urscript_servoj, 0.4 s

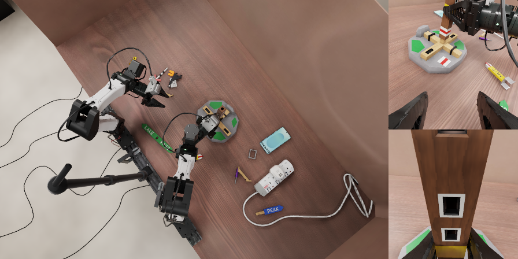R joints 44 105 47 40 36 10, 411 4 148, 96 10 -25, 10 -99 0, 24. L joints 25 73 36 -40 68 60, 255 199 154, 48 -80 -37, -77 -58 26, 49. Camera 181 -132 1406, 8 12 -99, 81 -58 0
servoj([0.7725, 1.8285, 0.8248, 0.6942, 0.6328, 0.1687]) # right
rq_move(192) # right
servoj([0.4308, 1.2669, 0.6275, -0.6991, 1.1889, 1.0466]) # left
rq_move(125) # left

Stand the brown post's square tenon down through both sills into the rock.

servoj([0.7769, 1.8459, 0.8077, 0.7406, 0.6366, 0.1644]) # right
rq_move(222) # right
rq_move(124) # left
